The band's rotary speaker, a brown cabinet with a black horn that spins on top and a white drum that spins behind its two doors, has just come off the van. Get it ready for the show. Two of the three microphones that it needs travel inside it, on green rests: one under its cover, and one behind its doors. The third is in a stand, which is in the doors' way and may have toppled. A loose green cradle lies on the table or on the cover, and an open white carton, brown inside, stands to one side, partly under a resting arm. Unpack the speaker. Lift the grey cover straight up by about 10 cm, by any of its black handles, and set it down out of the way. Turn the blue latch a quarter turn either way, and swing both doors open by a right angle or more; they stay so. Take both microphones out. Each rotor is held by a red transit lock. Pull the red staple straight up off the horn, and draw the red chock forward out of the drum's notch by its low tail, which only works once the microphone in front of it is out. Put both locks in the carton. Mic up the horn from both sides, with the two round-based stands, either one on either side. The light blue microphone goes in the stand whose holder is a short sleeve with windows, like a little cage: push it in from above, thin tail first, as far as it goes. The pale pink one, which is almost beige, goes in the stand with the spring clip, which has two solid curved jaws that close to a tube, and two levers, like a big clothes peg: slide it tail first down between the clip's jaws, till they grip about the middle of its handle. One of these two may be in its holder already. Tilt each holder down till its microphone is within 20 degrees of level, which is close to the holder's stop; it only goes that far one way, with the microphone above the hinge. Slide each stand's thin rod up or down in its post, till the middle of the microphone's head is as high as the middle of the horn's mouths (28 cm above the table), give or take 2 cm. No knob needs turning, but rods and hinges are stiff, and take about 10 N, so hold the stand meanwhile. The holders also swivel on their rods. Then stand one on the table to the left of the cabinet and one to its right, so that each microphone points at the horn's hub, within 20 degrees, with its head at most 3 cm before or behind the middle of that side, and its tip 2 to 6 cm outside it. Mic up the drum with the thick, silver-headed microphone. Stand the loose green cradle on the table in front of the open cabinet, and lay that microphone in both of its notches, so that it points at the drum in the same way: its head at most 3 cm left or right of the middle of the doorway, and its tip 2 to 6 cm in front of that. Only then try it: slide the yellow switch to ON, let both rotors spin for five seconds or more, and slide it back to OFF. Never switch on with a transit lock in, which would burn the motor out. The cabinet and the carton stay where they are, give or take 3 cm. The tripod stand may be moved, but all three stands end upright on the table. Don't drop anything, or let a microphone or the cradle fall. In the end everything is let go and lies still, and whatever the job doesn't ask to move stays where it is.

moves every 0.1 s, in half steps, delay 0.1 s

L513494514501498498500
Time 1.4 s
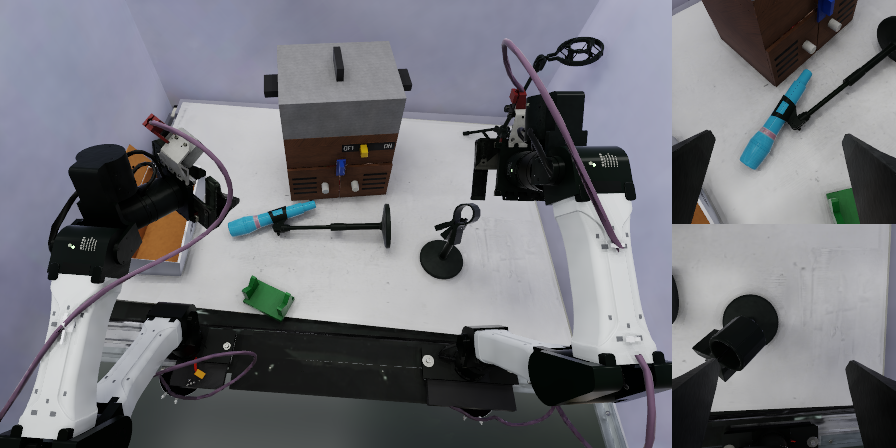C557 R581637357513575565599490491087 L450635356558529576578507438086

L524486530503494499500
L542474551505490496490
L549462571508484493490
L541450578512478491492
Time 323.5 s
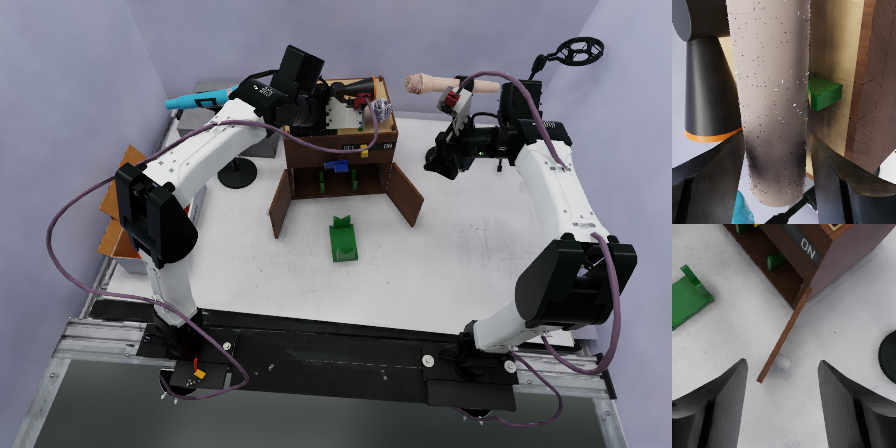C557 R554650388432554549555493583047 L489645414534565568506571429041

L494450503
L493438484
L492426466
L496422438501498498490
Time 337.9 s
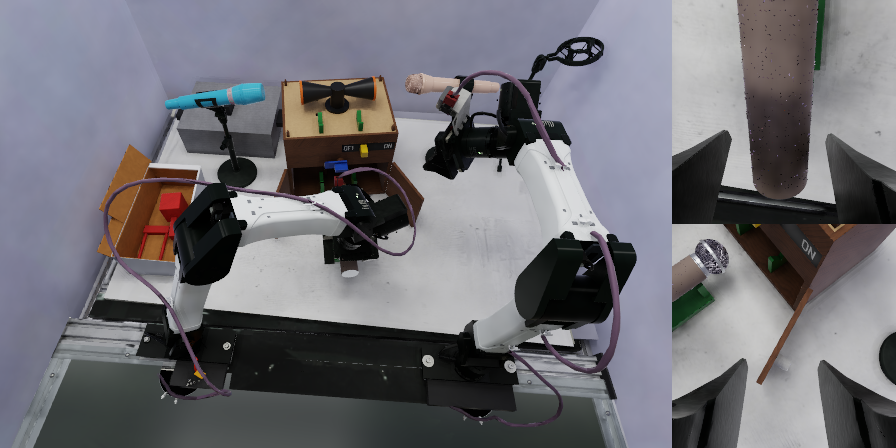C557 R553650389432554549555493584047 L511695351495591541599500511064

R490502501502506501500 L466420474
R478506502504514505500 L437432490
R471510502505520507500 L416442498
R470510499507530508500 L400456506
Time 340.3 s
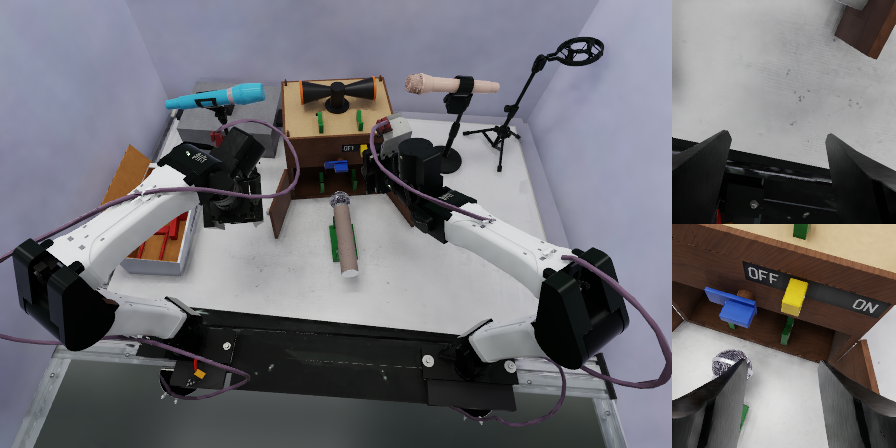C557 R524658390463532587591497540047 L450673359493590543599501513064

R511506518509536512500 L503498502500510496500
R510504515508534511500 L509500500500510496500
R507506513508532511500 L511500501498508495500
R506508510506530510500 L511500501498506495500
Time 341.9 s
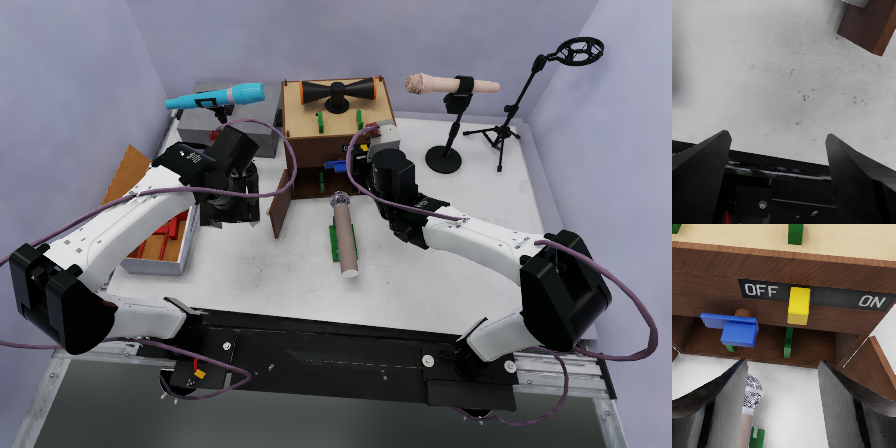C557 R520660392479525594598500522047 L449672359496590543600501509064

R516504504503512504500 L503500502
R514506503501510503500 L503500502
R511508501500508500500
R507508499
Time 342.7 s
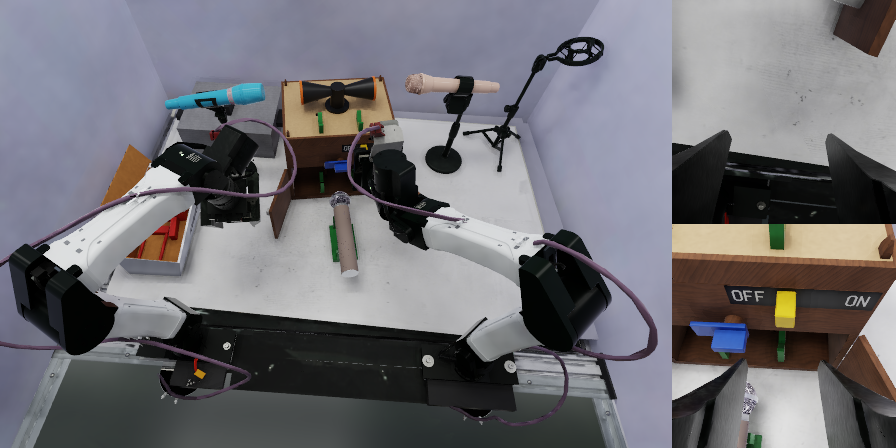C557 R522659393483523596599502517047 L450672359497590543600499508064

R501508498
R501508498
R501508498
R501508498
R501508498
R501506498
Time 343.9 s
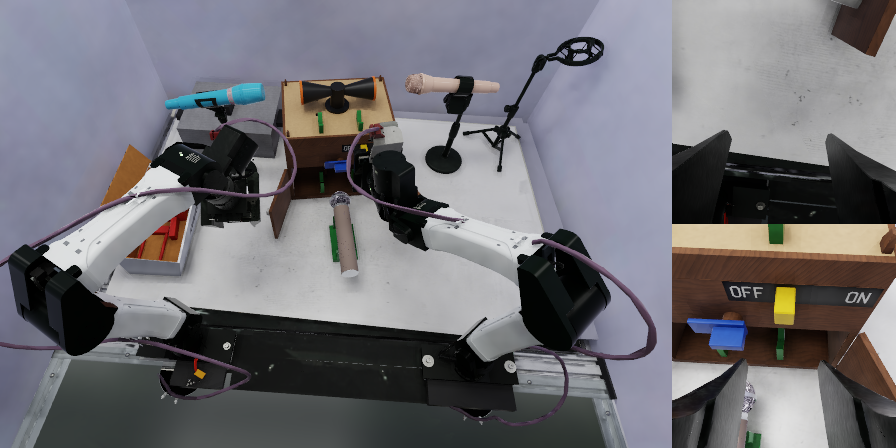C557 R521661393484524596599501517047 L450672359498590543600499508064

R491502564498508499500
R493478565503508504500
R495466557506508506500
R498470549504506505500
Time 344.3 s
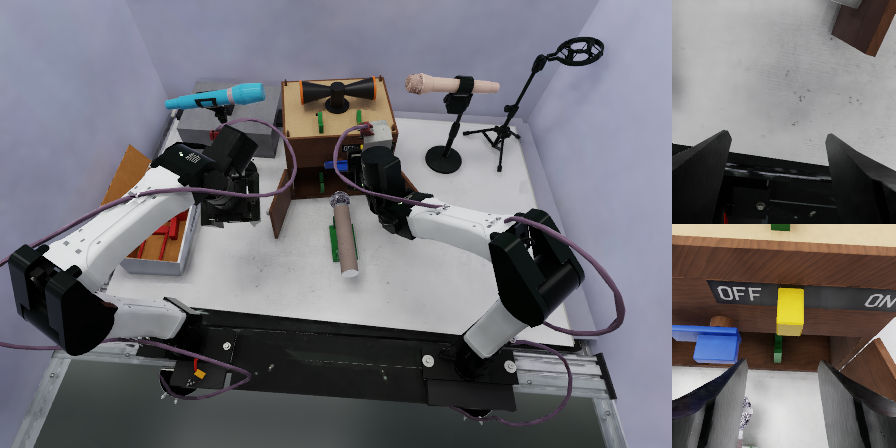C557 R520668400487529595599498514047 L450672359498590543600499508064

R499476547505506503500
R500474537505504503500
R501474526505504503500
R501466519505502503500
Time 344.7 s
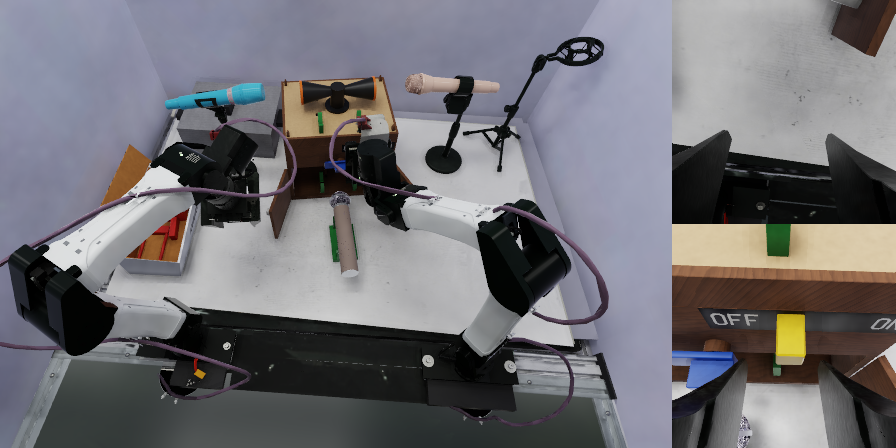C557 R519669404489530595599498512047 L450672359498590543600499508064

R502464517506502506500
R502464517506502506460
R503466515505502503460
R502466517505502503464
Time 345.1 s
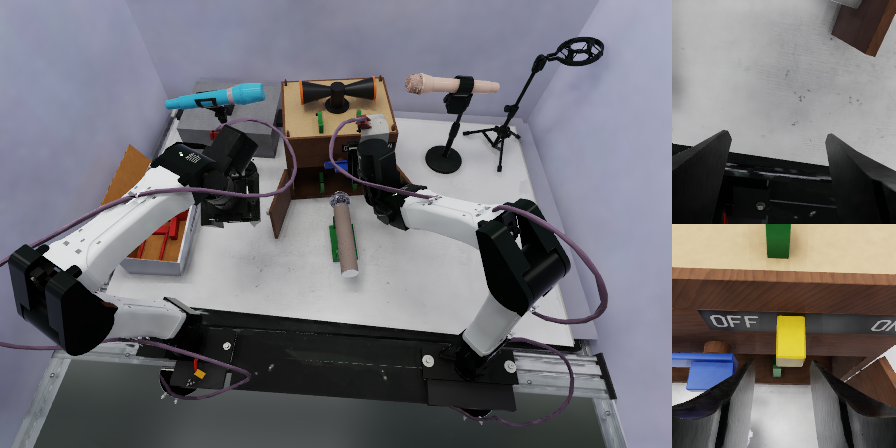C557 R520669404490529595599498511026 L450672359498590543600499508064

R494466515506498506485
R494466515506498506485
R494466515506498506485
R494466515506498506490
R494466515506498506490
R520466521505504503490
R548466525505510503490
R577466530506516501490
R603468533507524499490
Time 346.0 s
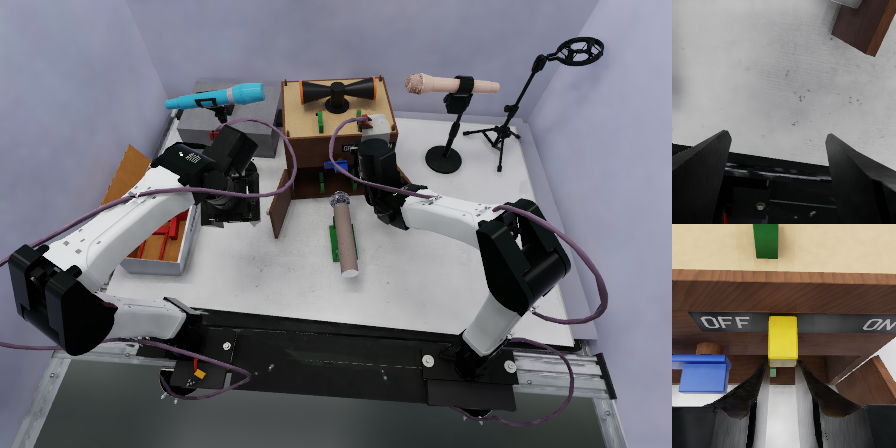C557 R521669404491530595599498510016 L450672359498590543600499508064

R608468533508526498490
R606468532510526499490
R595466531510520499490
R577466530512518500490
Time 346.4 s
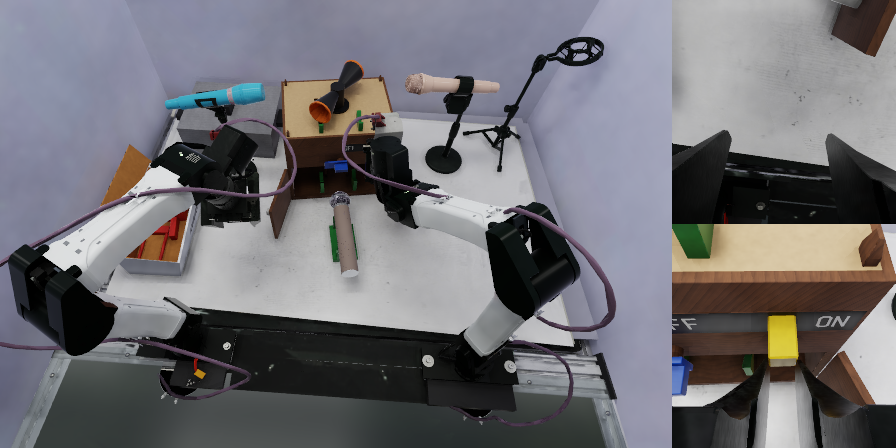C557 R528669405494531595600498507015 L450672359498590543600499508064

R573466530512518500490
R500500500500500500500
R500500500500500500500
R488506493
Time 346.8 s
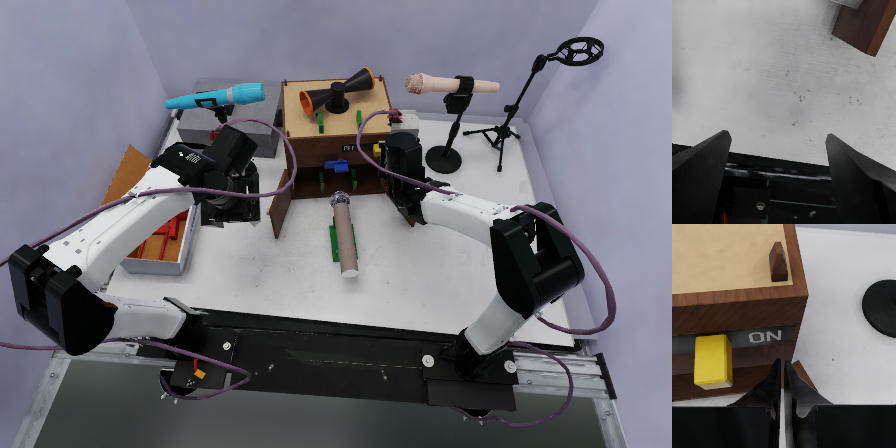C557 R538669408502530595600498498000 L450672359498590543600499508064

R511504501
R512504502
R512504502
R510504503
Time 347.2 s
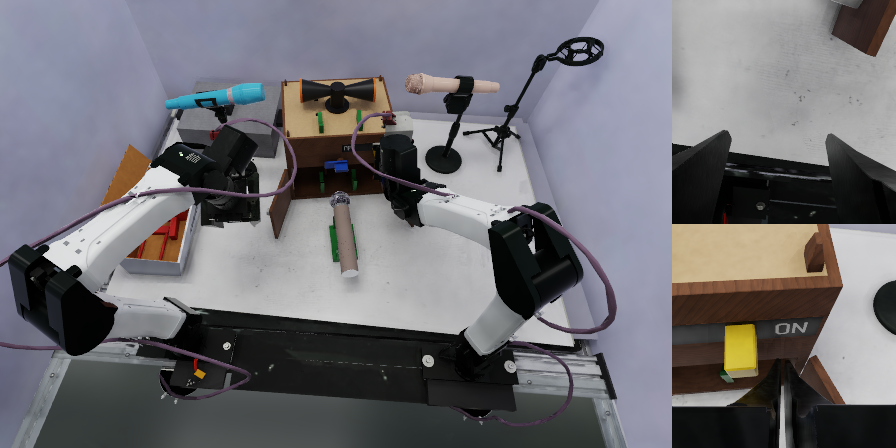C557 R534669407499530595600497502000 L450672359498590543600499508064

R511504501
R510504503
R511504501
R511504501
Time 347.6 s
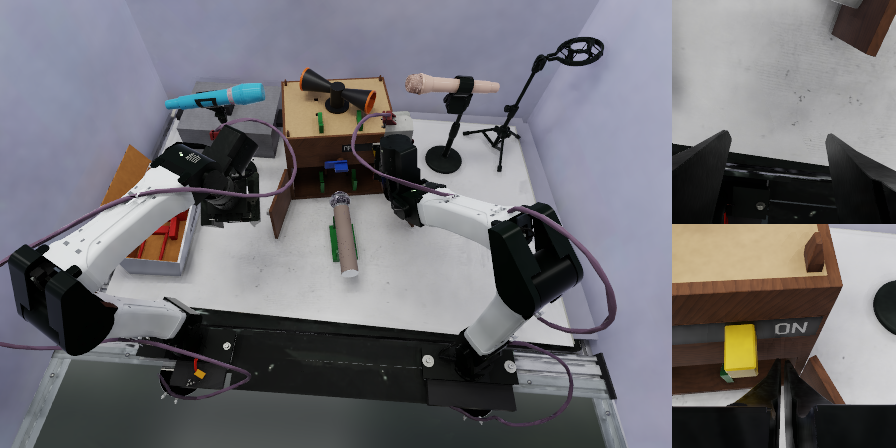C557 R534669407499530595600497502000 L450672359498590543600499508064

R511504501
R510504503
R510502503
R508502502
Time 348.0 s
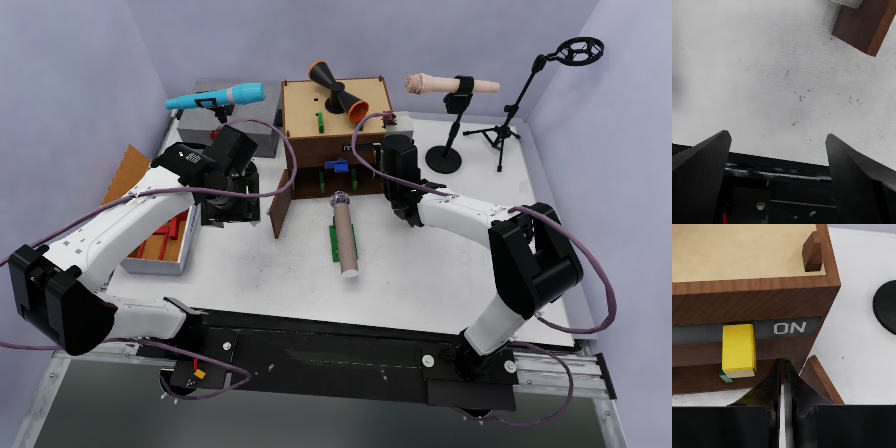C557 R534669407500531595600497501000 L450672359498590543600499508064

R504502500
R504502500
R504502500
R504504500
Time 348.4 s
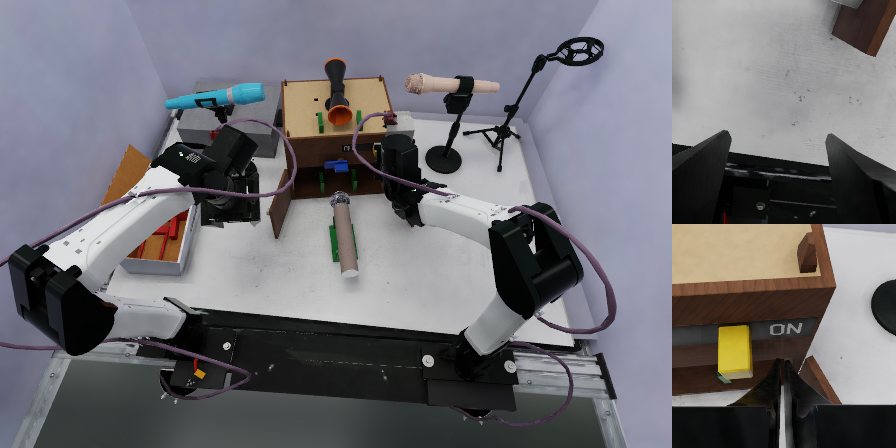C557 R535669407500531595600497501000 L450672359498590543600499508064

R504502500
R504502500
R504502500
R504502500
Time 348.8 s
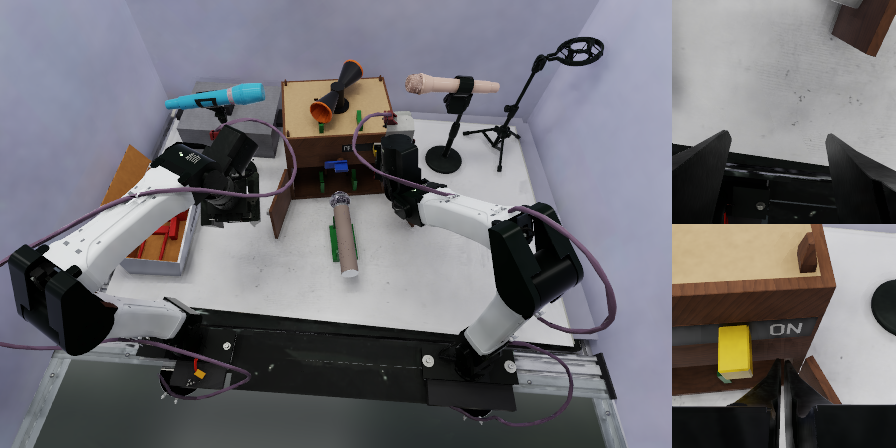C557 R535669407500531595600497501000 L450672359498590543600499508064

R504502500
R504502500
hold
hold
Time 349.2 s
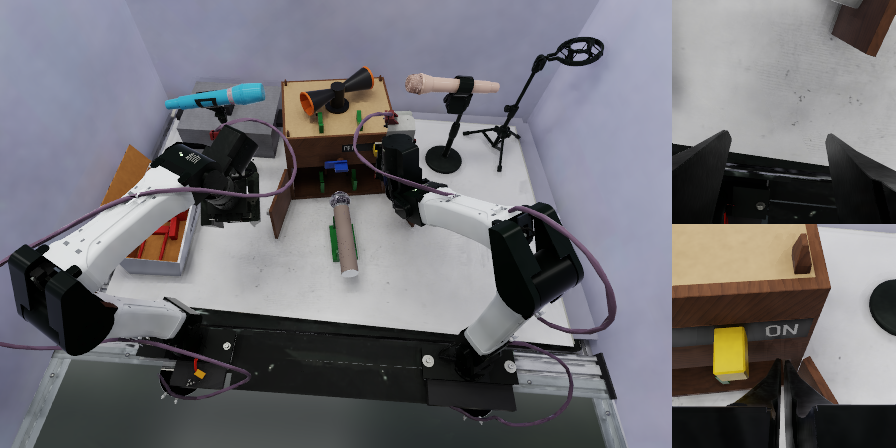C557 R535669408500531595600497500000 L450672359498590543600499508064

hold
R497502498
hold
hold
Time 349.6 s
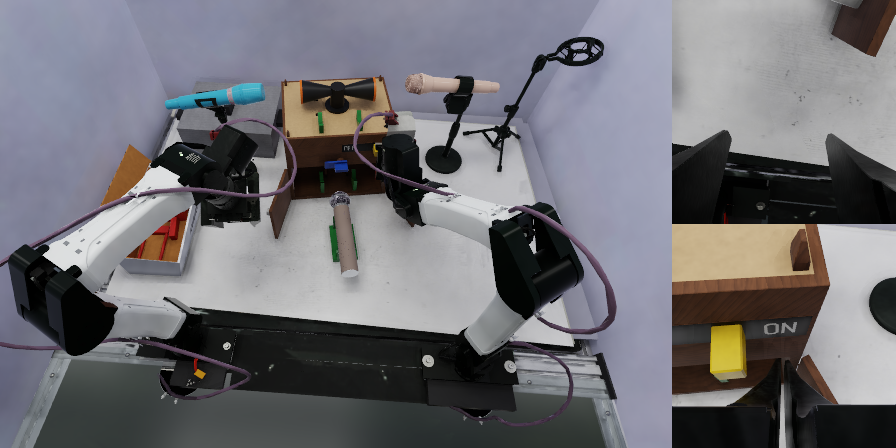C557 R535670407500531595600497501000 L450672359498590543600499508064

hold
hold
hold
hold
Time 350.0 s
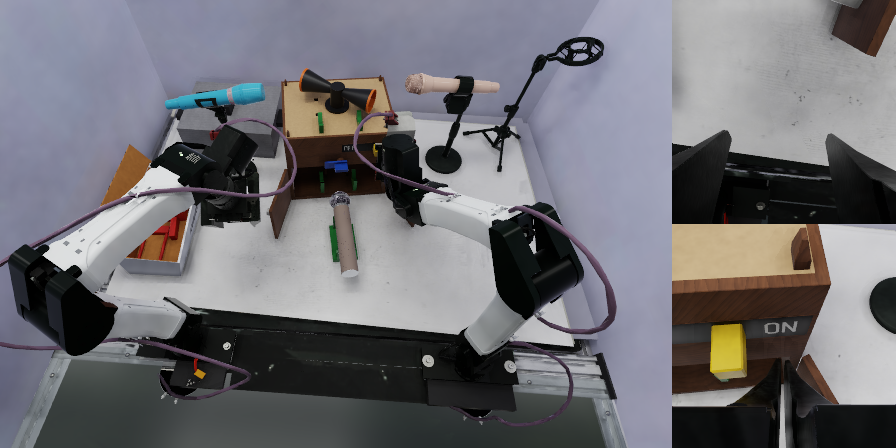C557 R535670407500532595600497501000 L450672359498590543600499508064

hold
hold
hold
hold
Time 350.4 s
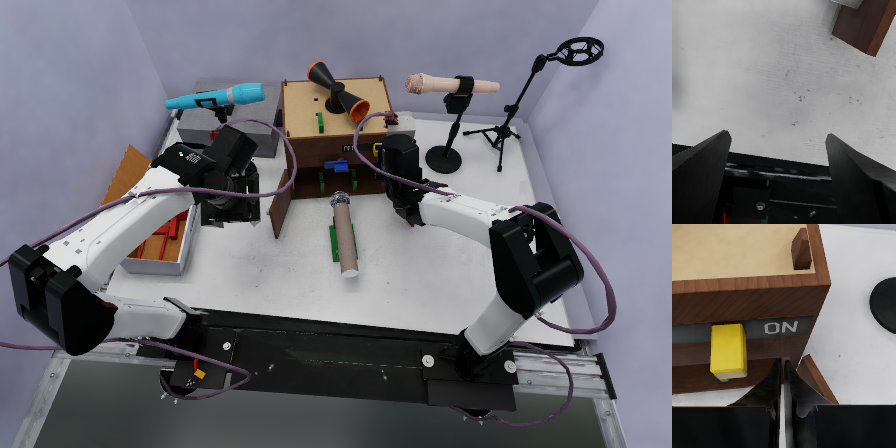C557 R535670407500532595600497501000 L450672359498590543600499508064

hold
hold
hold
hold
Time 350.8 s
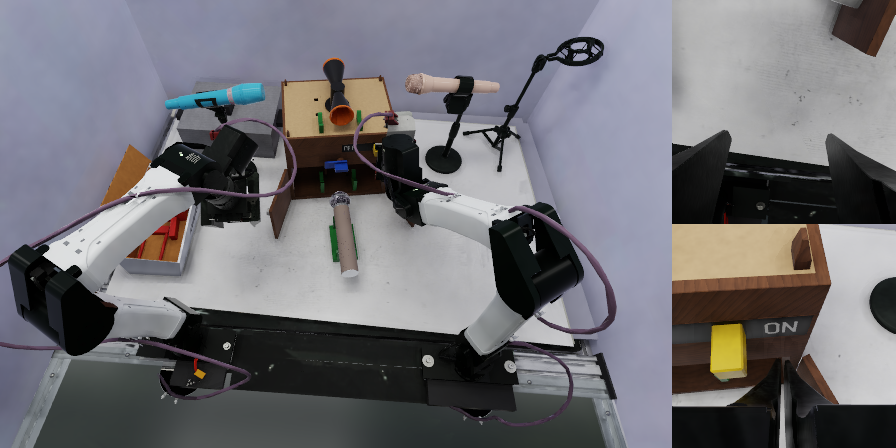C557 R535670407500532595600497501000 L450672359498590543600499508064

hold
hold
hold
hold
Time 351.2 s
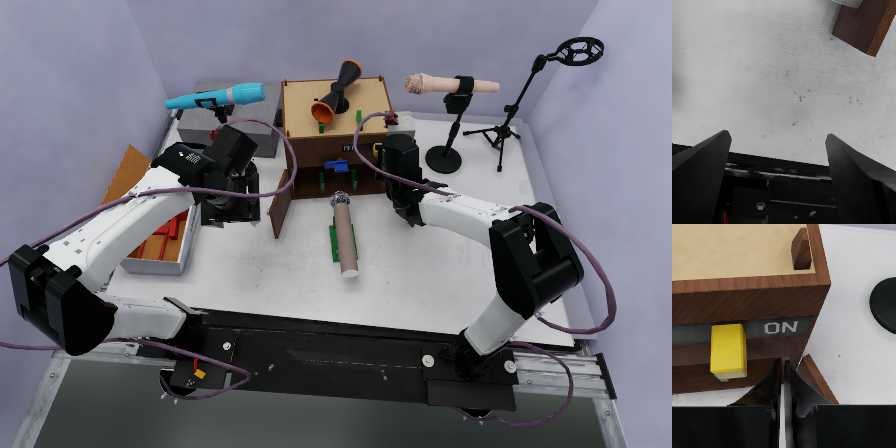C557 R535670407500532595600497501000 L450672359498590543600499508064

hold
hold
hold
hold
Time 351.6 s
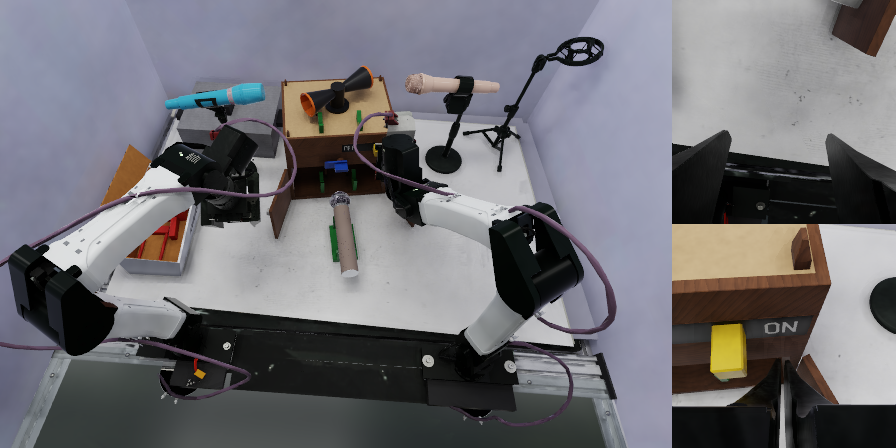C557 R535670407500532595600497501000 L450672359498590543600499508064

hold
hold
hold
hold
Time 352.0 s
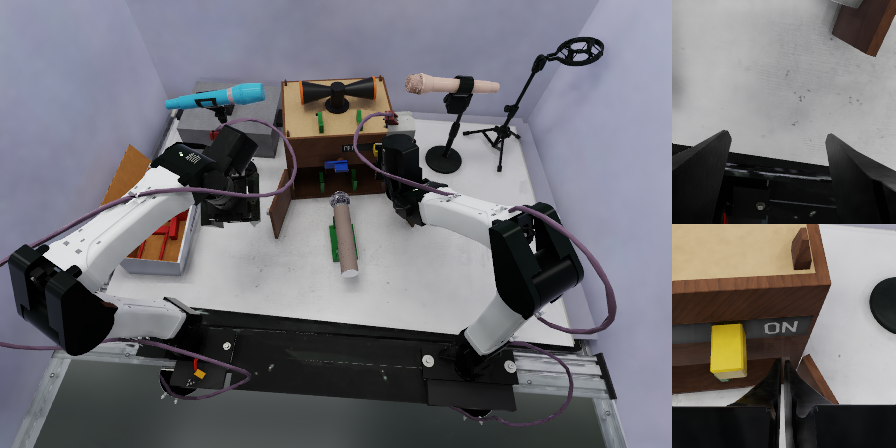C557 R535670407500532595600497501000 L450672359498590543600499508064

hold
hold
hold
hold
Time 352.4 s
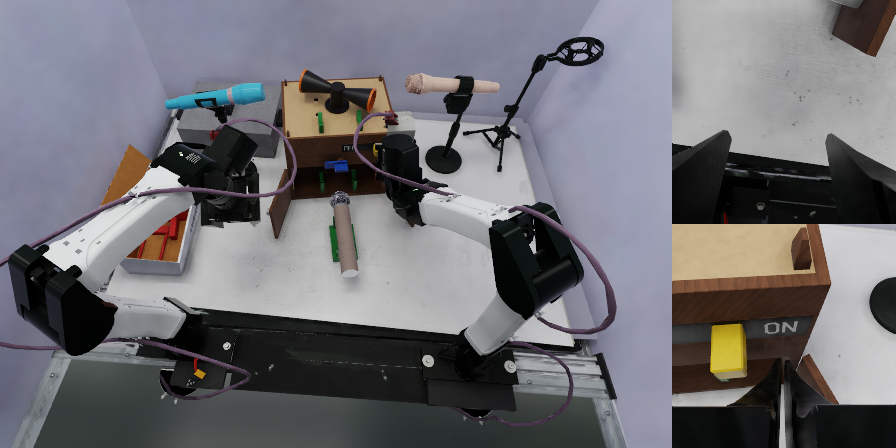C557 R535670407500532595600497501000 L450672359498590543600499508064

hold
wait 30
R503488504503492502500
R504476505507482504500
R502462505509482505500
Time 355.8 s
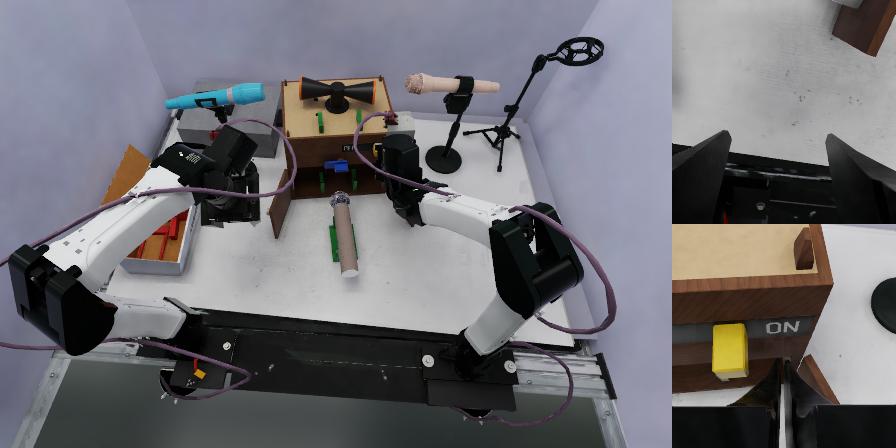C557 R535670407499532595600497502000 L450672359498590543600499508064

R500448504509484505500
R491454500509488505500
R489468499505492503500
R478476499505494503500
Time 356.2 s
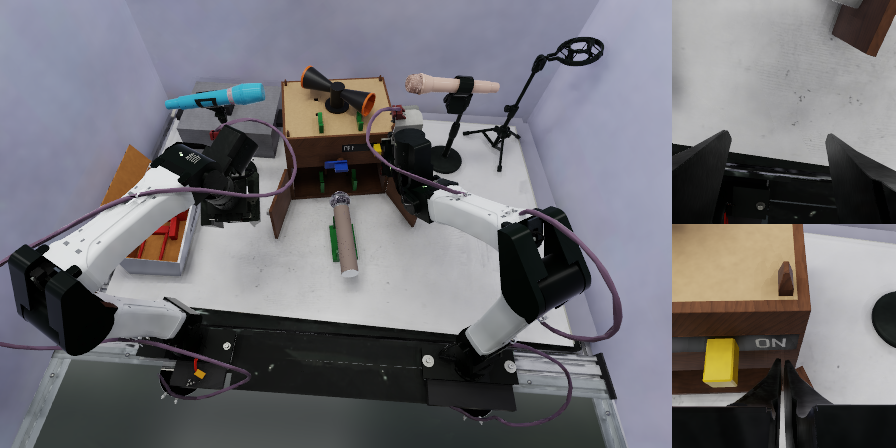C557 R537666409493530595600499508000 L450672359498590543600499508064

R465478496503494502500
R447478493503492502500
R432480489503488504500
R430486490503490504500
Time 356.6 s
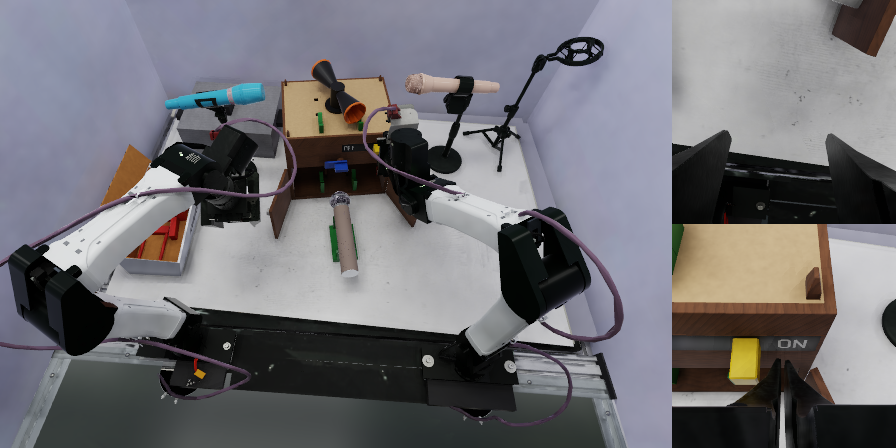C557 R532665408489529595599500511000 L450672359498590543600499508064

R431496491501490503500
R423498491500488504500
R415498489499484506500
R434500490499488506500
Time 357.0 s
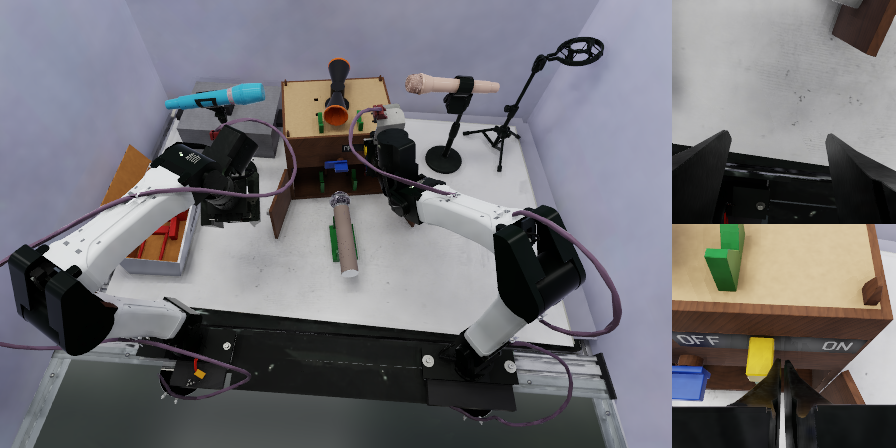C557 R525663406486528595599499515000 L450672359498590543600499508064

R453500494499492506500
R455500495498490508500
R455500495500490509500
R455500495500488509500
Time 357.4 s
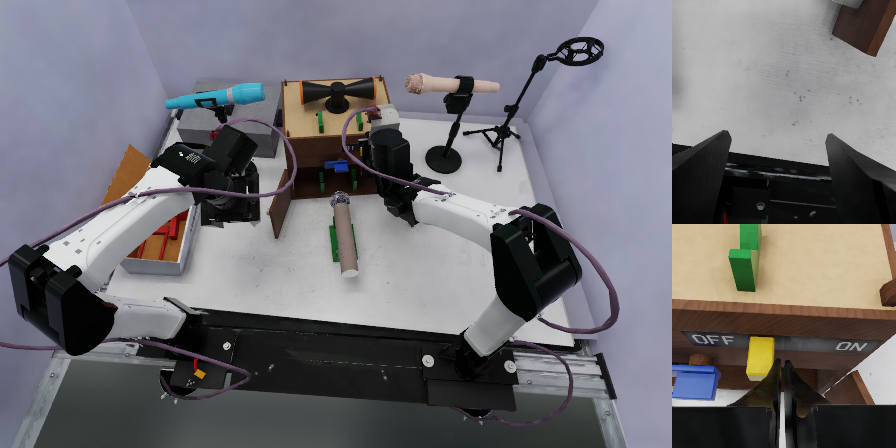C557 R523663406487529595599498514000 L450672359498590543600499508064

R470500499501494507500
R483500502501498507500
R494500503501500507500
R500500504502502505500
R506500506500504504500
R511500509500506504500
R514500508500506504500
R516502509500506504500
R520502509501508503500
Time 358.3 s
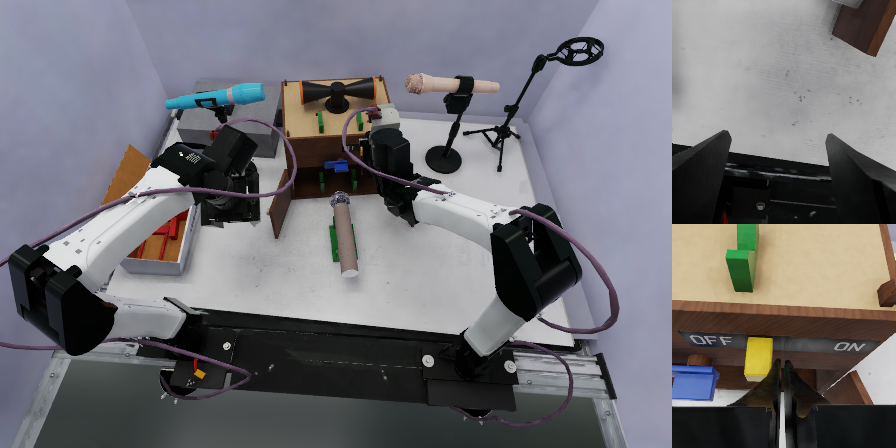C557 R524663406487529595599498514000 L450672359498590543600499508064

R517502507501508503500
R511502504501506503500
R508502502501506503500
R508502502501504503500
